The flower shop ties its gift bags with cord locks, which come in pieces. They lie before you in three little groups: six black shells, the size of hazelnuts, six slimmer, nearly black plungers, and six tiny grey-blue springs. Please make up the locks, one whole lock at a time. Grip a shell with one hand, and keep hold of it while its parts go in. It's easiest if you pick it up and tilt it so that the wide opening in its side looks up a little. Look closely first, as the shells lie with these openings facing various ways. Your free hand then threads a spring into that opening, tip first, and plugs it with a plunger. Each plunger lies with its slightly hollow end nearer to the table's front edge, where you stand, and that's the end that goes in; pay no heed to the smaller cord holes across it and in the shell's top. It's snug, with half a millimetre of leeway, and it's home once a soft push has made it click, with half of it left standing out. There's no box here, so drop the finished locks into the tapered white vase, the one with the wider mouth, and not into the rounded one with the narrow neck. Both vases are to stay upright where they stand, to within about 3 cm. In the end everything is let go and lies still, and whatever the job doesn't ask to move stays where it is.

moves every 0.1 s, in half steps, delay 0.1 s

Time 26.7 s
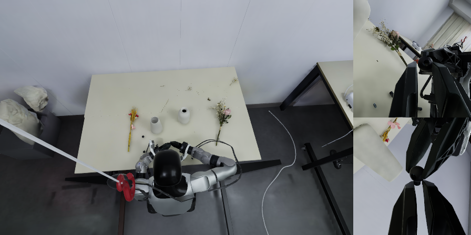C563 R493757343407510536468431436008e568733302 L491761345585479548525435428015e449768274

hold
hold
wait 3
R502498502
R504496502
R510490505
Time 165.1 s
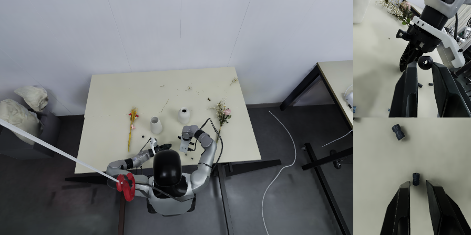C563 R514787347491597478404497526014e541721328 L492766344591508541537440429015e420736298

hold
hold
R502500500500500500485
R502500500500500500485
R502500500500500500494
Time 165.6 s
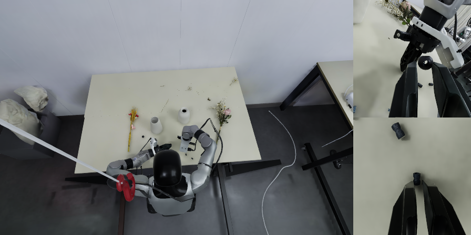C563 R514787347491597478404497526006e542721328 L492766344591508541537440429015e420736298

R502500500500500498494
R502500500500500498494
R498486502504498502494
R496470502506498505494
R486452503521490516494
R471440506534484525494
R459434505545478534494
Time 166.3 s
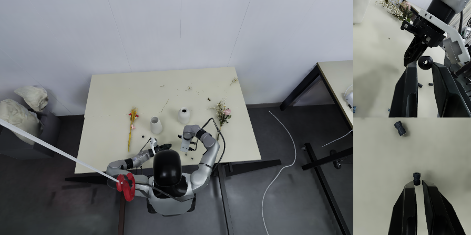C563 R515782348487598485404491525006e545717326 L492766344591508541537440429015e420736298

R446432501549474536494
R440430503553472539494
R437428505555472539494
R435428504557472541494
R435428504557472541494
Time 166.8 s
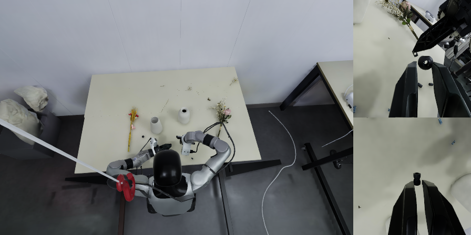C563 R505767348458589518409458497006e557710318 L492766344591508541537440429015e420736298

R438436501557474541494
R442444497555474539494
R452454496549476536494
R460462495545478532494
R471480489532484523494
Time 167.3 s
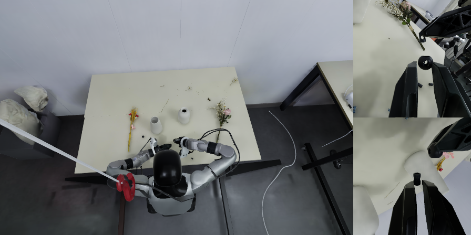C563 R496758347433565537426443465006e563711312 L492766344591508541537440429015e420736298

R475492484523490516494
R485500485513494507494e504522498
R489502487508496505494
R491496493506496503494
R490494495
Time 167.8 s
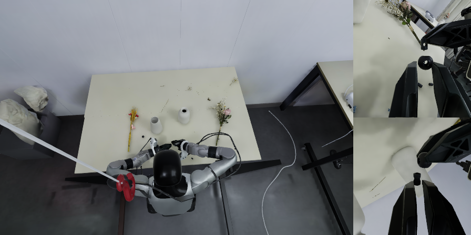C563 R494759345428557540431442457006e564715311 L492766344591508541537440429015e420736298

R493496493
R493498493
R493498491
R495500492
R495500494
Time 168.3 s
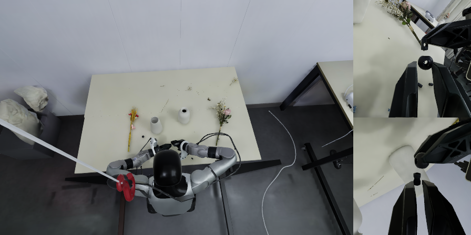C563 R494759345428556540431442457006e564715311 L492766344591508541537440429015e420736298

R496498496
R496498496
R496498496
R496498496
R496498496
R496498498
hold
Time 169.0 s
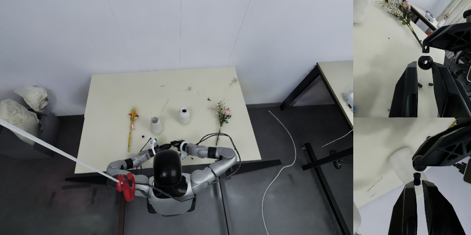C563 R493759344427556539431442456006e564716311 L492766344591508541537440429015e420736298

hold
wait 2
R498500498498502502494
R496502498
R496502498
hold
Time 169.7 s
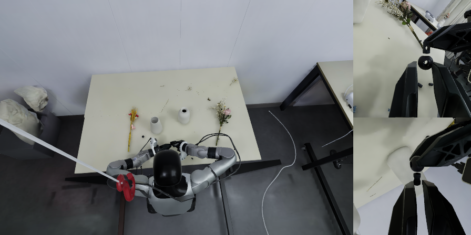C563 R492759344427556540432441457006e564716312 L492766344591508541537440429015e420736298

R500504498
R500504498
R500504496
R500504496
R500504496
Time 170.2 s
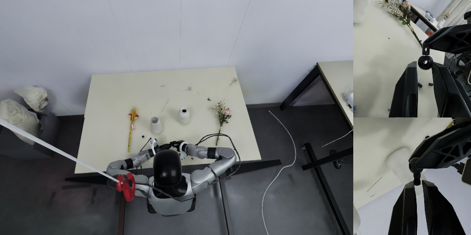C563 R492759344427555540432441457006e564716312 L492766344591508541537440429015e420736298

R500504498
R500504498
R500506498
R500506498
R500506496
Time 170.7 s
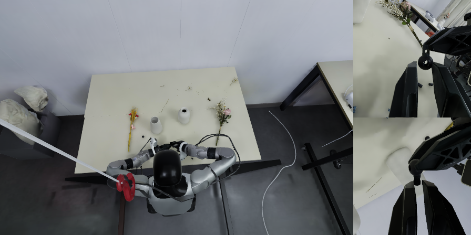C563 R492760343427555540432441457006e564717312 L492766344591508541537440430015e420736298

R500504496
R500504496
R500504496
R500504498
R500502498
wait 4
R502500500
hold
hold
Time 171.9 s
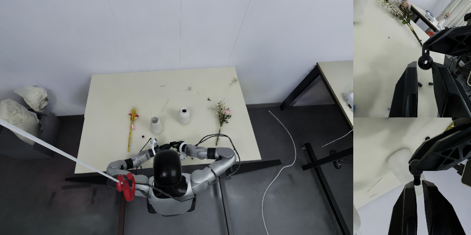C563 R492760343427555540432441457006e564717312 L492766344591509541537439430015e420736298

R504500502
hold
hold
R500500502
R500500502
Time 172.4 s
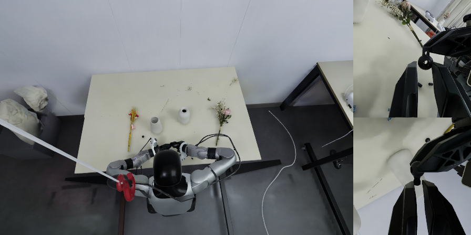C563 R493760343427556539432441457006e564717312 L492766344591508541537439430015e420736298

R502500502
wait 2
R500500500
R500500500
hold
R498502498
R498502496
R498504496
R499504494
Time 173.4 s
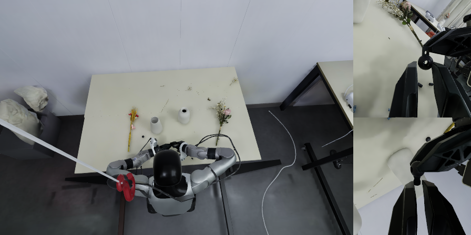C563 R493760343427555540432441457006e564717312 L491766344591508541537440430015e420736298

R499506494
R499504494
R499504494
R499504494
R498504496
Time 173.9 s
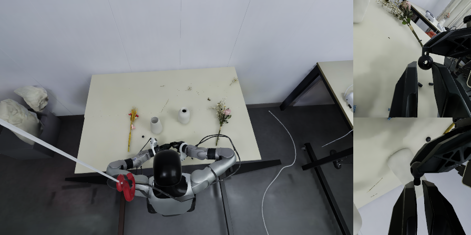C563 R493761343427555540432441457006e564717312 L492766344591509541537439430015e420736298

hold
hold
hold
R500500500502500500514
R500500500502500500506
hold
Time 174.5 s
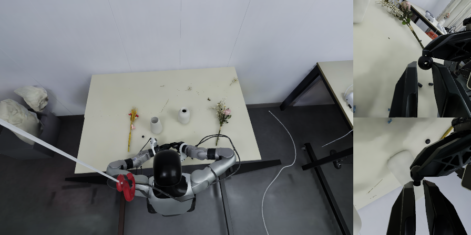C563 R493761342427556540432441457011e564717312 L491766344591508541537440429015e420736298

R498496500
R498496502
R498496502
hold
R500494502
R502490502
R506484505
R510482505
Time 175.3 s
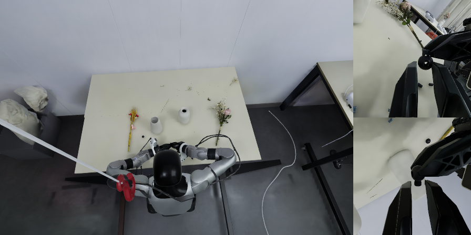C563 R493760343427555540432442456012e565717311 L491766344591508541537440429015e420736298

R510480505492500505506
R508480501483500511506
R502488496462502523500 L495492508
R495496492445502533500 L491484515
R489502487432506544500 L479472528502500504490
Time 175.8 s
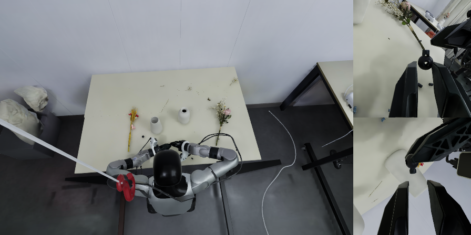C563 R494757342421553530439427468017e566715309 L491765345591509540537440429015e420734299

R485504485429510550500 L472464540501500508490e490474497
R485508485427516554500 L463456553503500516490e490464499
R485510483427520554500 L461452561504502522490
R487510487429526552500 L456452564506504529490
R489512491429530550500 L456458564503504532490
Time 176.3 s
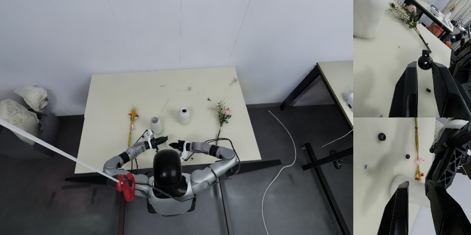C563 R491760338407532517471406518017e565719310 L484756355590520538543448426015e419727300

R493514493430534546500 L454468562503504536490
R496514496430538544500 L452472562503504538490
R500516496432544540500e506546482 L453478560504504543490
R500520496432548538500e506546478 L455482558504504547490e527474536
R502516500435552535500 L453492556504502551490e533476537
